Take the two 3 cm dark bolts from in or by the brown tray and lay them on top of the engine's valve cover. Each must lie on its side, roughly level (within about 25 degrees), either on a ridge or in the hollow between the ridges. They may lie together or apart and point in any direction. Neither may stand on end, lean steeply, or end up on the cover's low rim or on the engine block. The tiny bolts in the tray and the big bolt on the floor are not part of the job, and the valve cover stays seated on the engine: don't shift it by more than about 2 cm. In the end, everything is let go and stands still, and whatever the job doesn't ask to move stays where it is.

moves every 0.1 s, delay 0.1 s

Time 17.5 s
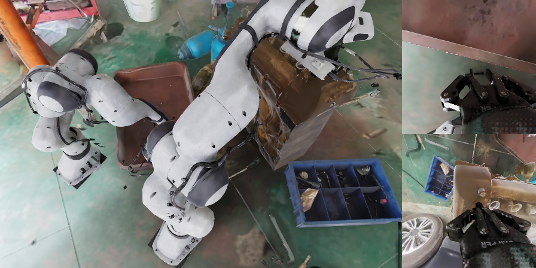C559 R588649392520597516438500579007e492637312 L467801370489597522590500544044e401650386

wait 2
R500500500500500500519 L499500500500500500460
R500500500500500500519 L499500500500500500460
R500494500500500500519 L499500500500500500461
R500488500500500500510 L500500500500500500471
R498478499 L500500500500500500473
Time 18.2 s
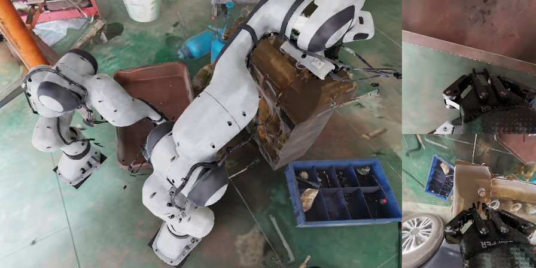C559 R588648392521596516438500579026e493637313 L467801371489597522590500544028e401650386

R498475499 L500500500500500500473
R498475499 L500500500500500500473
R499483499
R500488499
R500489499
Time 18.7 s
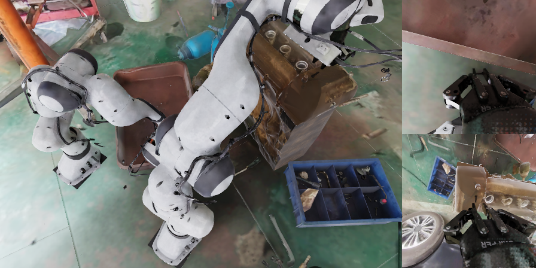C559 R587637391521596516439500579026e497638319 L467801371489597522590500544028e401650386

R499489499
R499491500
R500493500
R500493500
R500493500
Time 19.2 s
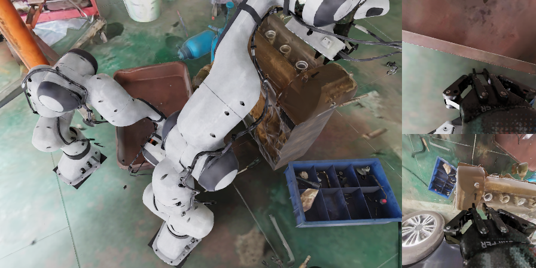C559 R586632391521597516439500579026e500640323 L467801371489597522590500544028e401650386

R500493500
R500496500
hold
hold
hold
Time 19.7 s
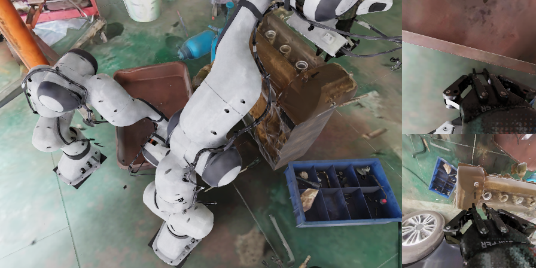C559 R586630391521597516439500579026e502641325 L467801371489597522590500544028e399649386

L499486499
L498471498
L496450498
L496442499
L497441500
L498443501
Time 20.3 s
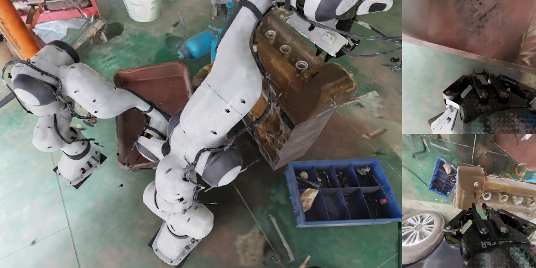C559 R586630391520597516438500579026e502641325 L467781370490597522590499544028e386642386

L501443502
L503442504
L505443506499499501490
L505444507498498500490
L508445509495494499490
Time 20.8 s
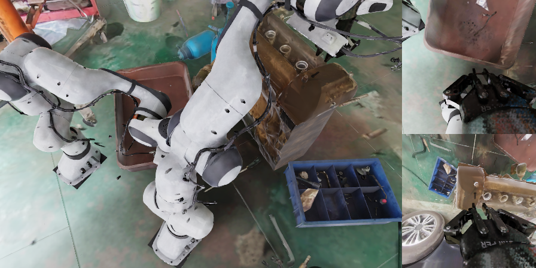C559 R586630391520597516438500579026e502641325 L469751373490597522589499545028e369637387

L509444511492490497490
L512446513491488496490
L512447513491487496490
L515449515491486495490
L517449518491486494490
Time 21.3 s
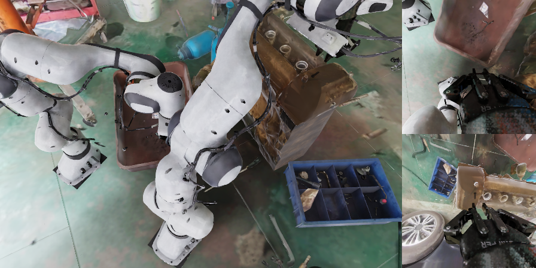C559 R586630391520597516438500579026e502641325 L475722380495600507577499563028e360636389

L518453519492486493490
L519454519492485493490
L522457520492485493490
L523459522492485492490
L525462522493485492490
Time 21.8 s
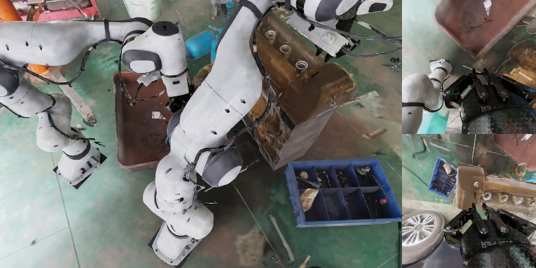C559 R586630391520597516438500579026e502641325 L486698392510599494556499583028e359636390

L525464522494486491490
L527465523495486490490
L528466525495485490490
L529467526496485490490
L530468527496486490490
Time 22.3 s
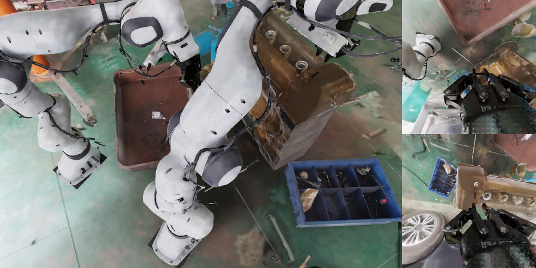C559 R586630391520597516438500579026e502641325 L499679406530595491529499596028e362636392

L531469527497486489490
L532469529498485489490
L534469531499485489490
L536469532499485490490
L536471531500486491490
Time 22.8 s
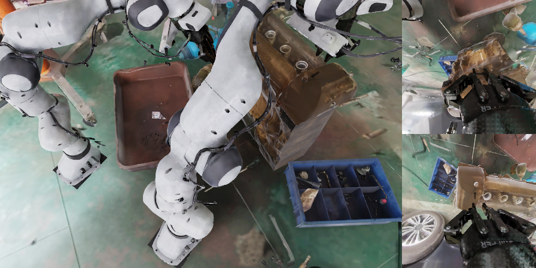C559 R586630391520597516438500579026e502641325 L517661425552585501497500600028e371638396

L535472530501488491490
L530476524501490493490
L525480522501492494490
L523483519501493495490
L522483518501494496490
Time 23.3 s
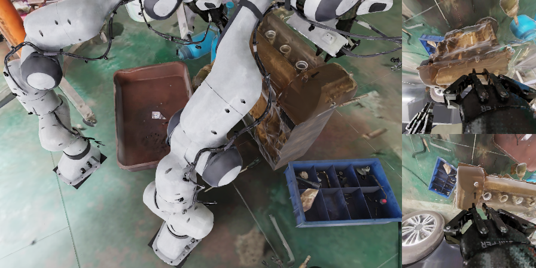C559 R586630391520597516438500579026e502641325 L531650437561578512480500598028e382641400

L520485516501495497490
L517487513500496498490
L513490509500497498490
L510491507501498498490
L513490509
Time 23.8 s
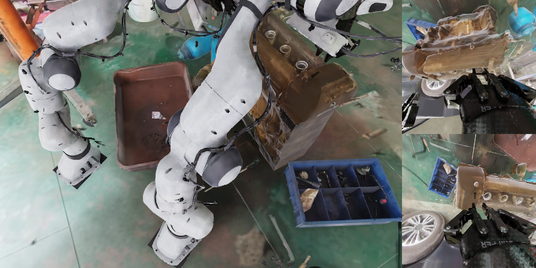C559 R586630391520597516438500579026e502641325 L540643446564574519472500596028e394647404

L516487512
L512492508
L505496500
L499498495
L498499496
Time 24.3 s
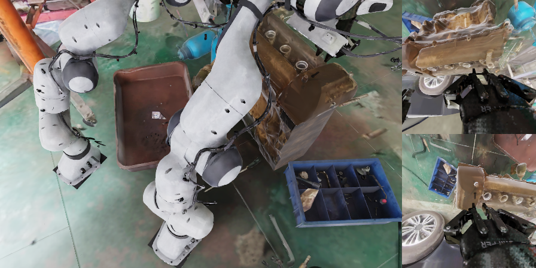C559 R586630391520597516438500579026e502641325 L544640449564574520471500596028e402652407

L500501498
L500501498
L500499498
hold
hold
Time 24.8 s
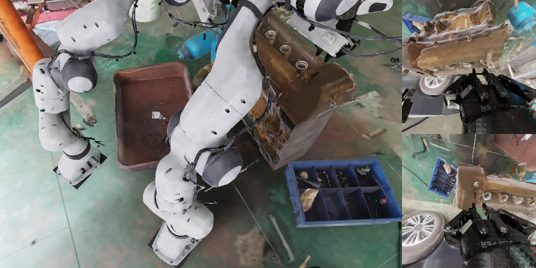C559 R586630391520597516438500579026e502641325 L544640449564574519472500596028e401652406

hold
L500508500
L501515500
L501517500
L500509499
L499506499
L499506500
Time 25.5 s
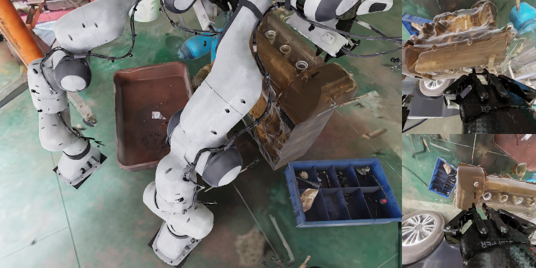C559 R586630391520597516438500579026e502641325 L544646448564574519472500596028e398649405

L501508500
L501506500
L500505499
L499506499
L500506500
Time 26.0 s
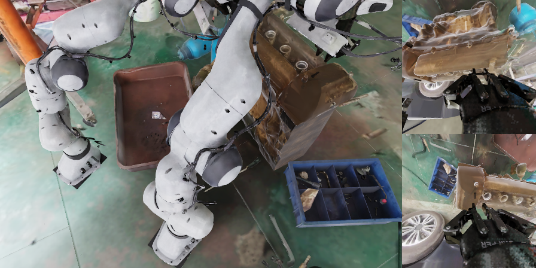C559 R586630391520597516438500579026e502641325 L544649449564574519472500596028e396648405

L500504500
hold
hold
hold
hold
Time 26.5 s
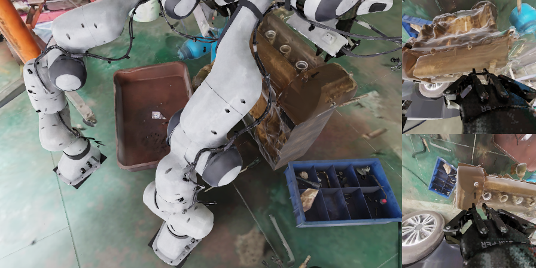C559 R586630391520597516438500579026e502641325 L544650449564574519472500596028e395648404

hold
L500499500499500500516
L500499500499500500516
L500494500500500501516
L501489499500500501507
L495475498
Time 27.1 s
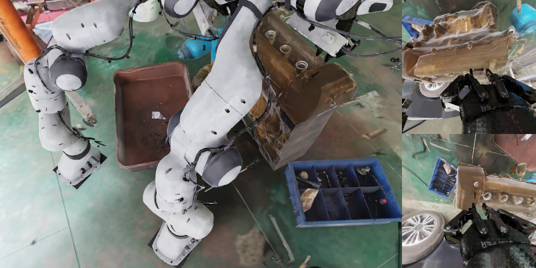C559 R586630391520597516438500579026e502641325 L544649448564574519472500596044e396648405

L488466497
L485464496
L487469497
L496486499
L501497500
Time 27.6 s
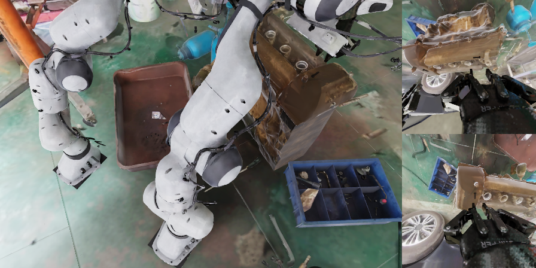C559 R586630391520597516438500579026e502641325 L538634447564575519472500596043e399650406

L502502500
hold
hold
hold
hold
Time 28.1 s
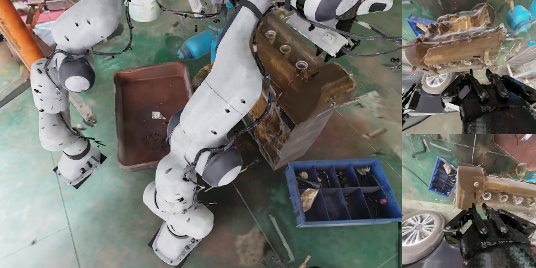C559 R586630391520597516438500579026e502641325 L539633447564575519472500596043e400651406

hold
hold
hold
hold
hold
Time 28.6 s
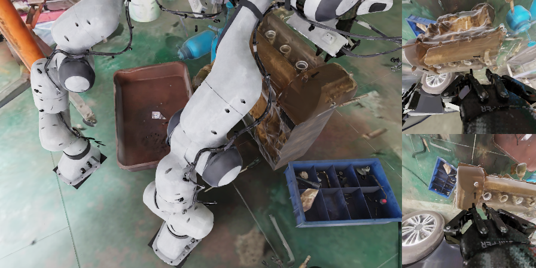C559 R586630391520597516438500579026e502641325 L539633447564575519472500596043e400651406

hold
hold
hold
hold
hold
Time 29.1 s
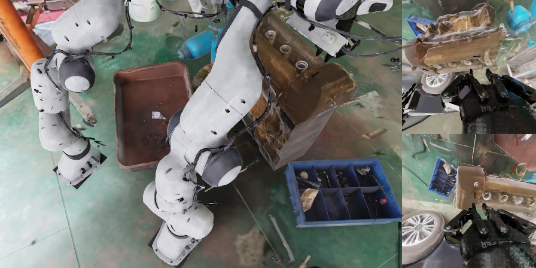C559 R586630391520597516438500579026e502641325 L539633447564575519472500596043e400651406

done
